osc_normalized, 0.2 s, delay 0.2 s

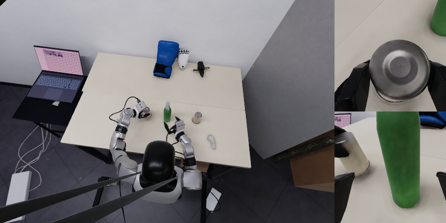R 354 -19 96, 80 59 -12, 57 -81 -16, 80. L 411 144 83, 54 -59 -61, -78 -61 -10, 50. Camera -96 -24 1053, 47 3 -88, 11 -99 2

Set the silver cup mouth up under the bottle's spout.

[-0.063, -0.017, 0.007, 0.195, 0.059, 0.106, -0.99, -0.049, -0.024, 0.024, 0.007, -0.191, -0.122, 0.77]
